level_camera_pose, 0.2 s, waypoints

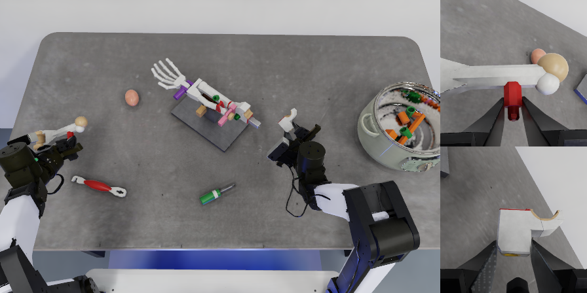R 224 847 462, -9 35 93, 54 -77 34, 30. L -378 790 389, 13 52 84, 90 -42 12, 16. Camera 928, 2 90 43, 100 -2 0
R556712366491535593554423534030 L405698347513552584590458512016

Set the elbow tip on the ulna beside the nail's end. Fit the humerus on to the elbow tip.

R550704357490517598526405519000 L417689355528544585583444502000
